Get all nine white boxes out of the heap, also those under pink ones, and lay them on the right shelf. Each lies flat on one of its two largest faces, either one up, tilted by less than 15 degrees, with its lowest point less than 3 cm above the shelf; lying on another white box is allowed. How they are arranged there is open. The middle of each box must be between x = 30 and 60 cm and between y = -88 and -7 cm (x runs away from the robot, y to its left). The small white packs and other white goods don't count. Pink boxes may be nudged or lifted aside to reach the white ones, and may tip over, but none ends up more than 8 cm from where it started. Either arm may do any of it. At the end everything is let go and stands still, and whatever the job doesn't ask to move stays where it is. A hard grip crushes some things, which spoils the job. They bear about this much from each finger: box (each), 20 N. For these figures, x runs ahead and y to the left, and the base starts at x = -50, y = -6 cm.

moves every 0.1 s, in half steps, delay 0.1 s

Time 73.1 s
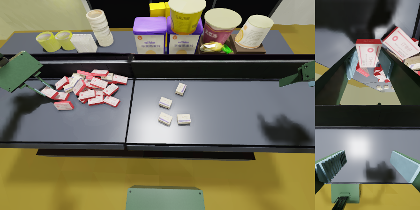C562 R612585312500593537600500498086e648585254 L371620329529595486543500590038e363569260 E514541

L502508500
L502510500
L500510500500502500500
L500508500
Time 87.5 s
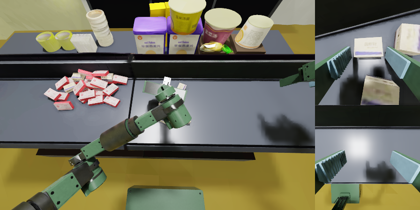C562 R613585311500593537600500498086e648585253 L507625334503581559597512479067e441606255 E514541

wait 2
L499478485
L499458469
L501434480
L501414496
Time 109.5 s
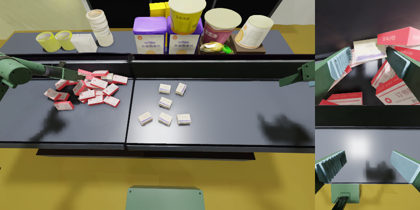C562 R612585312500593537600500498086e648585254 L397622352511585552598500480066e358593245 E514541

L500500500500500500491
L500498500500500500491
L500498500500500500491
L500500500500500500491
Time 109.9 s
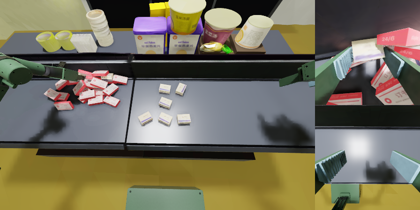C562 R612585312500593537600500498086e648585254 L397622352511585552598500480056e358593245 E514541

L500500500500500500495
L500500500500500500495
L500498500500500500495
L498498500500500500505
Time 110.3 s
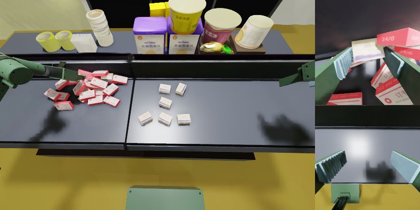C562 R612585312500593537600500498086e648585254 L397622352511585552598500480056e358593245 E514541

L493496496
L491492494
L486486491
L478484489
L467478484
L462472479
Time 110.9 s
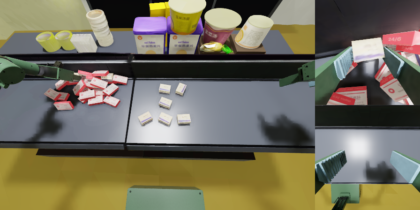C562 R612585312500593537600500498086e648585254 L393620350511585552598500480056e355591243 E514541

L476454486
L495438497
L501430502
L500430500
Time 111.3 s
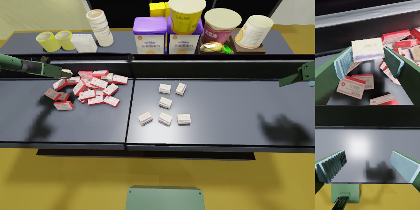C562 R612585312500593537600500498086e648585254 L389610348510585551598500480056e352587243 E514541

L527440492
L556450482
L566456481
L564456480
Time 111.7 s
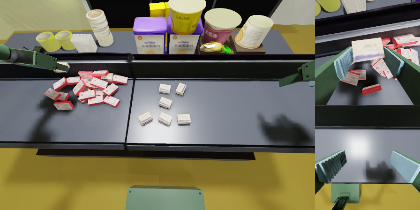C562 R612585312500593537600500498086e648585254 L394599346510585551598500481056e353582247 E514541

L562454480
L564454482
L537474490
L509492498
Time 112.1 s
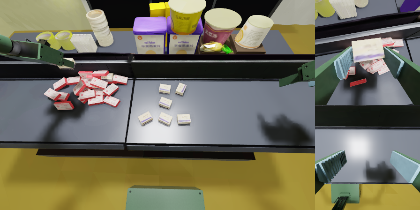C562 R612585312500593537600500498086e648585254 L409589341511585552598500480056e360579254 E514541

hold
hold
hold
L519514498498500501500e513506507
L574552492493498503500e545528519
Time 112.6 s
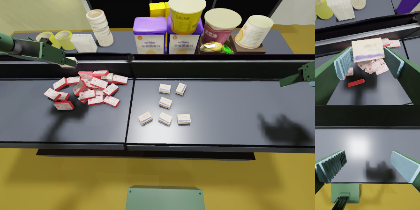C562 R613585312500593537600500498086e648585254 L411588341511585552598500480056e363580255 E514541

L640592479491498502500e584552528
L693614457492500500500e616572529
L725612434494502499500e641578523
L735592415497504495500e651574513
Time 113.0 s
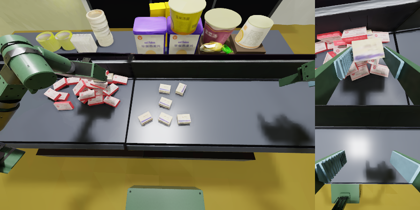C562 R612585312500593537600500498086e647585254 L436605337508588547599500483056e376588260 E514541

L714562408502504492500e640560500
L669534416504504493500e614544494
L605516444503504495500e572526492
L540504478e528510496
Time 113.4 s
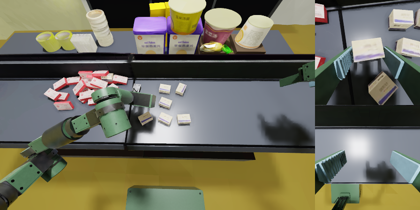C562 R613585311500593537600500498086e648585253 L484621317514587548598496480056e406602261 E514541

L507500497
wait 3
L500504498
L500508498
L500508500e519526482
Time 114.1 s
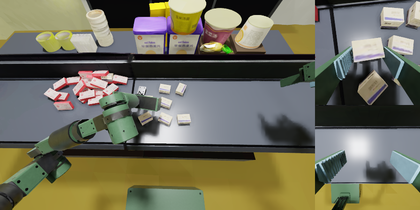C562 R613585311501593537600500497086e648585253 L487621316515586548598495479056e410604260 E514541

L500508502e524532477
L500510498
L500510498
L500510500
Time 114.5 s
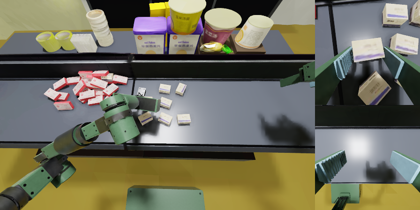C562 R613585311501593537600500497086e648585253 L486623316514586548598495480056e412608257 E514541

L500510500e519522482
L500508500e523526479
L501510496498498498500
L500510498
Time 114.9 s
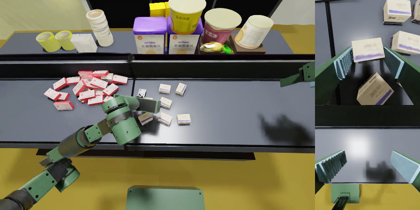C562 R613585311501593537600500497086e648585253 L486625316515586548598495480056e414611254 E514541

L500506500
hold
Le512506494
Le512506494
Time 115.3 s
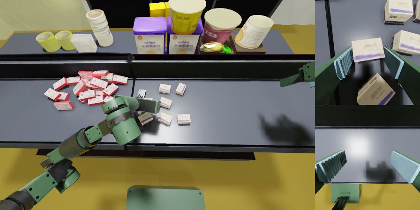C562 R613585311501593537600500497086e648585253 L486626316515586549598494480056e414612254 E514541

hold
hold
hold
L500498500500500500524
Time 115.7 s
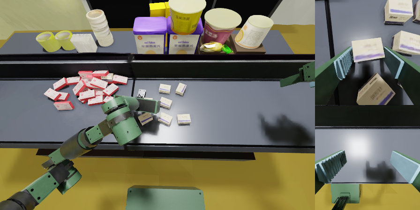C562 R613585311501593537600500497086e648585253 L486626316515586549598494480056e415613253 E514541

L500498500500500500524
L500500500500500500511
hold
hold
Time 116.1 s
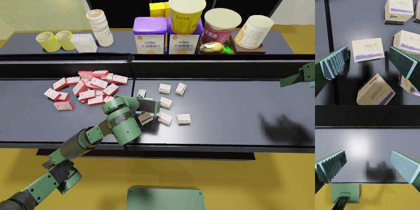C562 R613585311501593537600500497086e648585253 L486626316515586548598494480079e415613253 E514541

hold
L496478489
L491454475
L497428485
L500412498
L502444502
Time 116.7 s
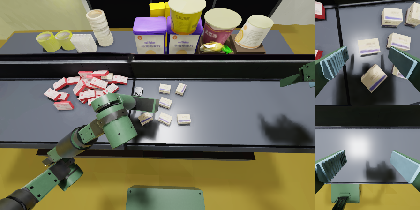C562 R613585311501593537600500497086e648585253 L485615313514587548598495481079e417610256 E514541

L502486500
hold
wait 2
L492500508498500502500e497494503
L470504532494498509500e487482513
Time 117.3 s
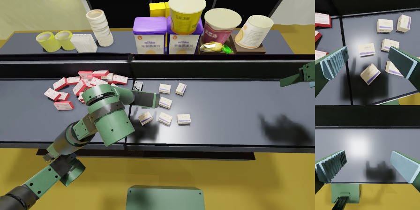C562 R613585311501593537600500497086e648585253 L486610313515586549598494480079e420606258 E514541

L439508560491494514500e474466525
L412504580486492515500e460452532
L389496591480492514500e453438536
L372486594477490509500e449430535
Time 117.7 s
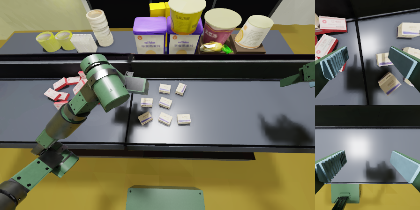C562 R613585311501593537600500497086e648585253 L470612327504592540599503484079e413598264 E514541

L365478586477488503500e445426533
L370468573479488495500e446424529
L384462558482490490500e450428521
L402462541484492488500e460436515
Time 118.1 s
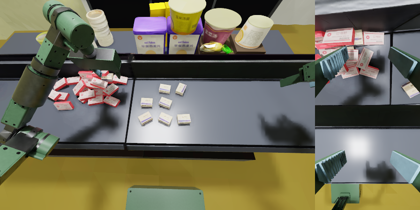C562 R613585311501593537600500497086e648585253 L443608344501597523600501491079e403583270 E514541

L430466527490494490500e469450509
L460478515495496493500e482470506
L485490505e493488503
hold
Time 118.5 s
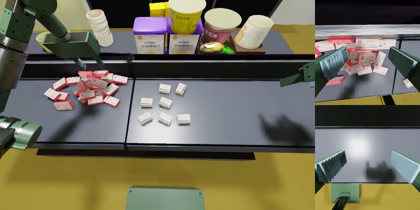C562 R613585311501593537600500497086e648585253 L429602349507598517600494496079e396574272 E514541

hold
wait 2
L501506504
L502512509
L502510509
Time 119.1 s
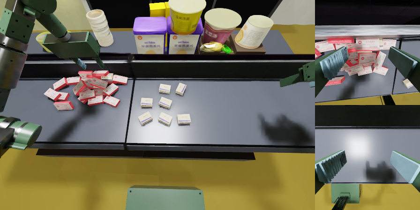C562 R613585311500593537600500498086e648585253 L429602350507598517600493496079e396574272 E514541

L501510506500502502500
L501510506
L501508506
L501506504e516508500
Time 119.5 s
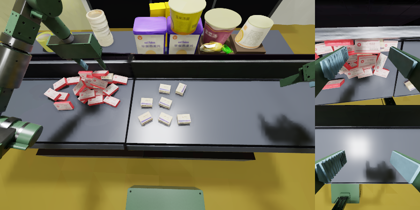C562 R613585311500593537600500498086e648585253 L429605351507598517600494495079e397574272 E514541

L503506505e518508500
L503506505
L500506502
L500508502
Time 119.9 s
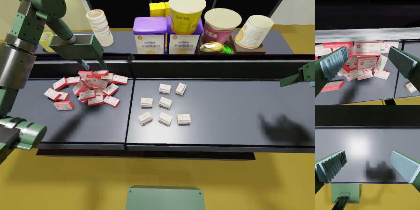C562 R613585311500593537600500498086e648585253 L429606352506598517600495495079e399575272 E514541

L500508502
L502508502
L500508502
L500508500e513510499
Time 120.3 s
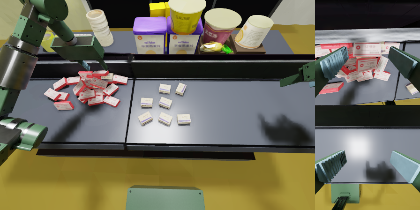C562 R613585311500593537600500498086e648585253 L429608352506598517600494495079e399576272 E514541

L500510500e515512499
L502506500
hold
hold
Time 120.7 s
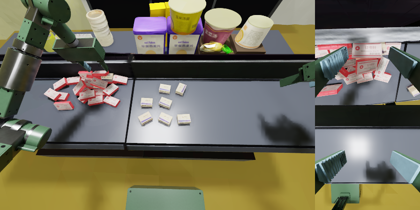C562 R613585311500593537600500498086e648585253 L429609353506598517600494495080e401578272 E514541

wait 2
L500504502
L500508502
L500506502
L500508502
L500508502
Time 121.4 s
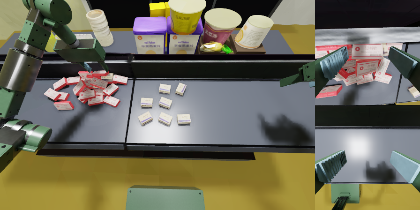C562 R613585311500593537600500498086e648585253 L429611353506598517600494495080e401578271 E514541

L502508502
L502508502
L502510500
L500510500
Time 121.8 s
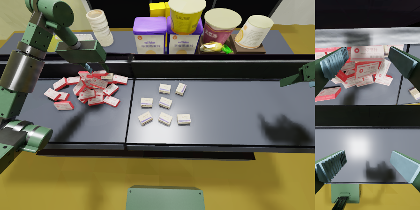C562 R613585311500593537600500498086e648585253 L429612353507598517600494495080e401579271 E514541

L500508502e513510499
L502508502e515508499
L502504500
hold
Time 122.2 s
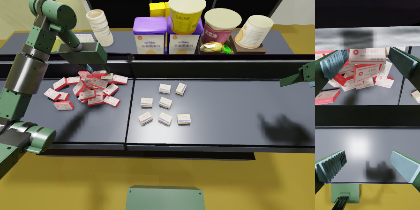C562 R613585311500593537600500498086e648585253 L430614354506598517600494495080e403580271 E514541

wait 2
L500500500500500500495
L500498500500500500495
L500500500500500500491
L500500500500500500491
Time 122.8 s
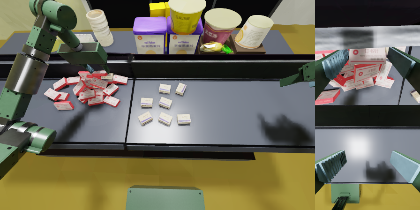C562 R613585311500593537600500498086e648585253 L430615354506598517600494495074e403580271 E514541

L500498500500500500491
L500500500500500500491
L500500500500500500491
L500500500500500500495
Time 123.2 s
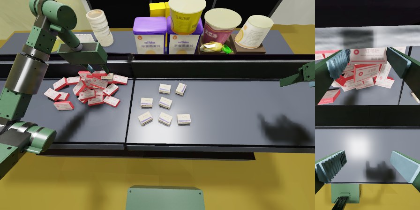C562 R613585311500593537600500498086e648585253 L430615354506598517600494495068e403580271 E514541

L500500500500500500495
L500498500500500500495
L498496500500500500505
L497492497
L495490497
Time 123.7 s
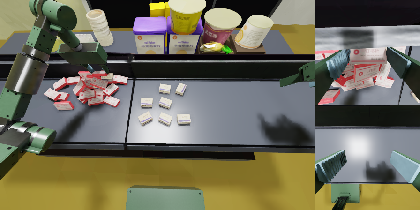C562 R613585311500593537600500498086e648585253 L430614353506598517600495495068e403580271 E514541

L491482494
L487472493
L483466492
L482464490
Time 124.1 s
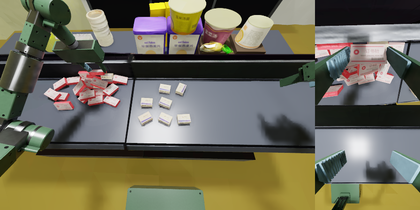C562 R613585311500593537600500498086e648585253 L428610352506598516600495495068e402579271 E514541

L491466494
L498470500
L500484500
L500494500
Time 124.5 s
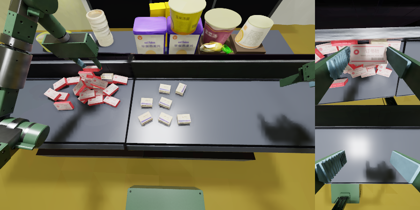C562 R613585311500593537600500498086e648585253 L425604351506598517600495495068e400576272 E514541

hold
hold
L475506502506498499500e465508492
L431518496515500499500e400520471
L425524487512500501500e389518464
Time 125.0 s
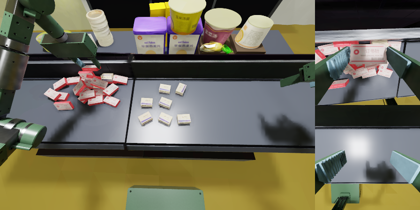C562 R613585311501593537600500497086e648585253 L422604352507598521600494494068e396577271 E514541

L459514491e445506481
L490504498
hold
hold
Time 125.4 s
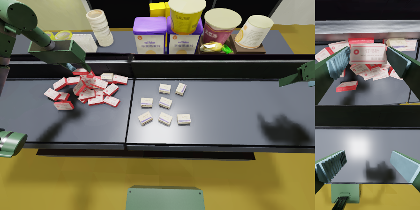C562 R612585312500593537600500498086e647585254 L412607349506597524600495496068e382579266 E514541

hold
L501502502
L501506504
L501508504
L499508504
L499506504
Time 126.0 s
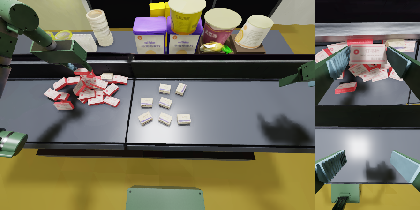C562 R612585312500593537600500498086e648585254 L413607350506597524600495495068e383579266 E514541

L499508504
L501508504
L501508504e512508501
L499508504e514508501
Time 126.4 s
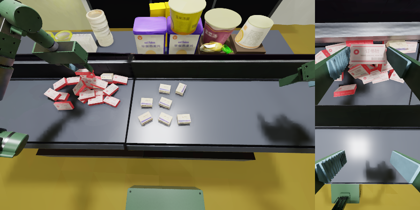C562 R612585312500593537600500498086e648585254 L413609351506597524600495495068e383580266 E514541

L501508504
L499508504500502502500
L499508504
L499504504
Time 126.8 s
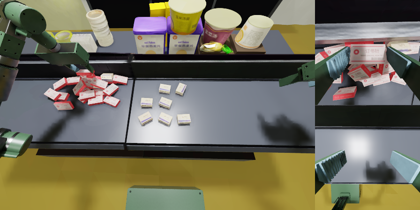C562 R612585312500593537600500498086e648585254 L413611352506597524600495495068e385581266 E514541

hold
hold
hold
hold
L500498500500500500514
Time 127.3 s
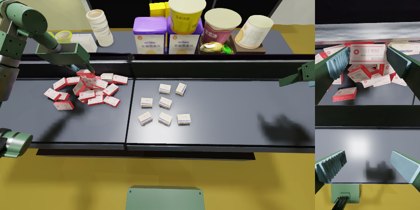C562 R612585312500593537600500498086e648585254 L413611352506597524600495494068e385581266 E514541

L500498500500500500512
hold
hold
hold
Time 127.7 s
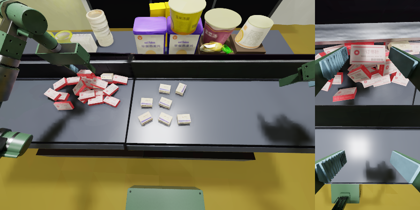C562 R612585312500593537600500498086e648585254 L413611352506597524600495494081e385580267 E514541

hold
L499474494
L497450487
L497426493
L500410500
L524410495494498501500
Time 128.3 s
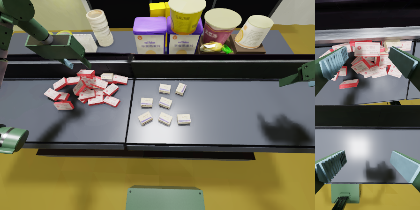C562 R612585312500593537600500498086e648585254 L413600351505597524600496494081e386574269 E514541

L546414488486496505500
L555414486486494507500
L557412487486496505500
L532448493493498503500
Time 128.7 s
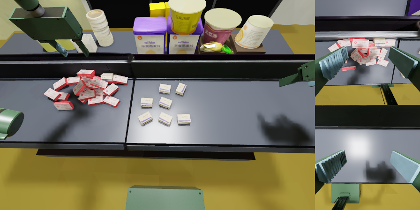C562 R612585312500593537600500498086e648585254 L422582348501599514600499498081e395559274 E514541

L511484498
hold
hold
hold
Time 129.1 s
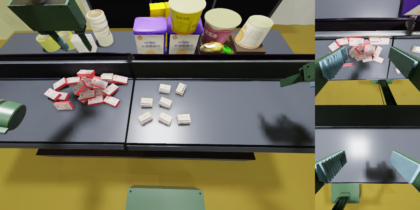C562 R613585311501593537600500497086e648585253 L426577348501599513600499498081e402554276 E514541

L505510507498498500500e516502502
L520540521494496499500e548510505
L539576525489494502500e581520504
L552600516485494505500e598524500
L553602500484498507500e589520496
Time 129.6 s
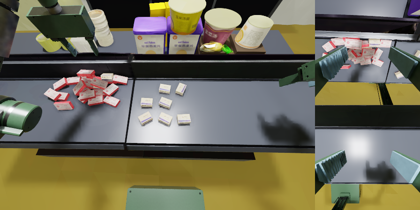C562 R612585312500593537600500498086e648585254 L428586351500600509600500503081e409556277 E514541

L541570493488502506500e561514496
L519526496494502501500e525502498
L504504499
hold
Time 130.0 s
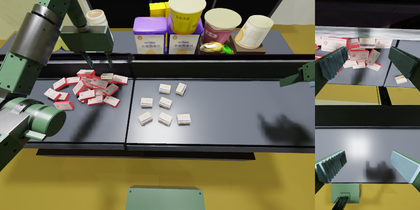C562 R613585311500593537600500498086e648585254 L437602351497600499600503502081e423559276 E514541

hold
hold
L500510500500500500495
L500520500502500500495
L500522500500500502491
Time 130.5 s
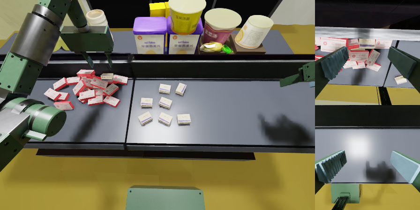C562 R613585311500593537600500498086e648585253 L437603351497600499600503502078e423560276 E514541

L500520500500500502491
L500516502500500500491
L500516502500500500494
L500512500
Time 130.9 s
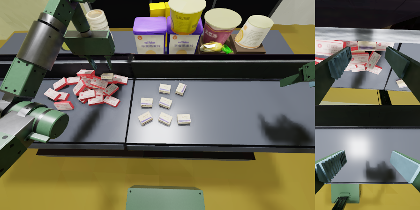C562 R613585311500593537600500498086e648585253 L437607352497600500600503502066e423563276 E514541

L500512500
L500510500
L498510500
L500510502
